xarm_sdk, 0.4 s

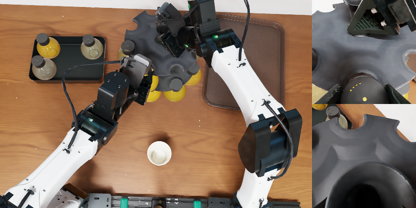R 489 10 231, 45 62 -64, 82 -57 3, 39. L 367 58 238, 82 -41 -40, -46 -89 -1, 42. Camera 37 26 905, 33 0 -94, 3 -100 2
right.set_servo_cartesian([488.8, 10.3, 231.2, 177.3, -50.0, 57.2])
right.set_gripper_position(351)
left.set_servo_cartesian([366.9, 57.7, 237.6, -178.8, -66.3, -28.2])
left.set_gripper_position(380)

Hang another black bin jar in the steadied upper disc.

right.set_servo_cartesian([488.8, 10.4, 231.2, 177.3, -50.1, 57.2])
right.set_gripper_position(297)
left.set_servo_cartesian([381.6, 51.1, 237.7, -179.3, -65.6, -28.1])
left.set_gripper_position(332)
